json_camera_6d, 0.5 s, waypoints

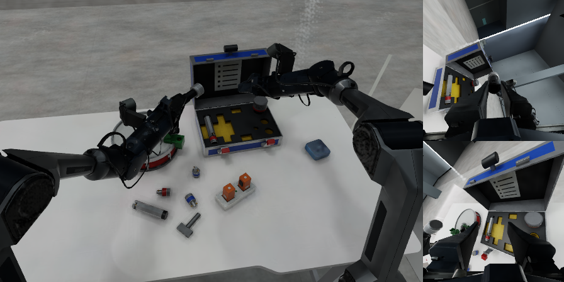R 113 -147 828, -67 -2 74, 74 9 67, 57. L -78 -96 722, 50 -66 56, 23 -52 -82, 24. Camera 723, 2 -65 -76
{"right": {"position": [0.113, -0.147, 0.828], "rotation": [0.076, -0.996, 0.044, 0.741, 0.086, 0.666], "gripper": 0.057}, "left": {"position": [-0.078, -0.096, 0.722], "rotation": [-0.836, -0.539, 0.105, 0.233, -0.521, -0.821], "gripper": 0.024}}

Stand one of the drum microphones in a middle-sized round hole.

{"right": {"position": [0.065, -0.142, 0.782], "rotation": [0.293, -0.875, 0.386, 0.561, 0.484, 0.672], "gripper": 0.058}, "left": {"position": [-0.075, -0.093, 0.727], "rotation": [-0.833, -0.541, 0.116, 0.228, -0.528, -0.818], "gripper": 0.000}}
